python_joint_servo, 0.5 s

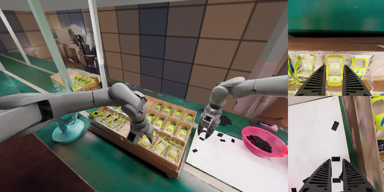R joints 43 -49 -127 -66 -2 30 54, 544 -356 40, 0 1 -100, 69 73 0, 34. L joints -20 38 85 -107 49 -48 -64, 483 10 88, 27 -16 -95, 52 85 0, 55. Base. Camera 49 24 670, 84 0 -55, 0 -100 -1
right.servo_j([0.752, -0.852, -2.213, -1.144, -0.028, 0.527, 0.949])
right.gripper.move(0.034)
left.servo_j([-0.341, 0.667, 1.489, -1.873, 0.857, -0.830, -1.120])
left.gripper.move(0.055)
base.move(0.000, 0.000, 0.000)

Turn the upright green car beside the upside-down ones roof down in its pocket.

right.servo_j([0.736, -0.840, -2.213, -1.126, -0.032, 0.533, 0.942])
right.gripper.move(0.033)
left.servo_j([-0.345, 0.668, 1.497, -1.871, 0.865, -0.825, -1.111])
left.gripper.move(0.050)
